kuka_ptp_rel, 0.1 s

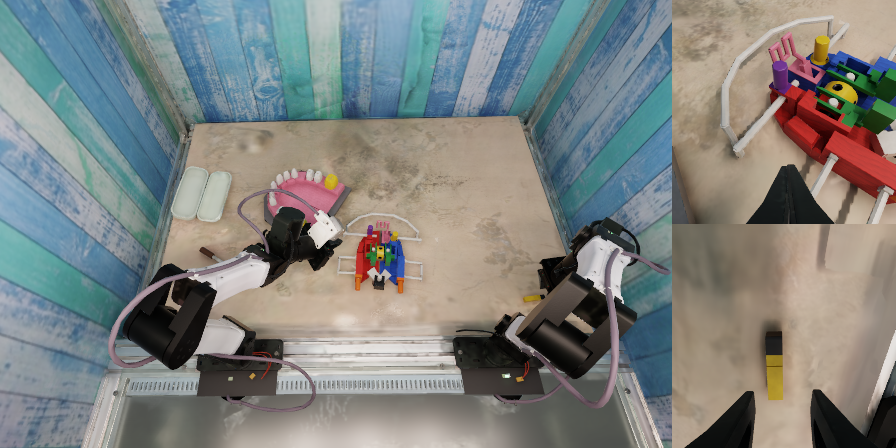R joints -43 69 42 -61 3 41, 124 -433 62, -2 -6 -100, -99 -10 3, 30. L joints -31 76 26 12 25 18, 256 69 86, 40 -73 -55, -87 -49 1, 0. Camera -176 59 924, 50 1 -86, -1 -100 -2

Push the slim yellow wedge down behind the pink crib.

R: PTP_REL {A1 -0.23, A2 0.26, A3 -0.86, A4 1.01, A5 -0.22, A6 -0.24}
R: GRIP(29.7)
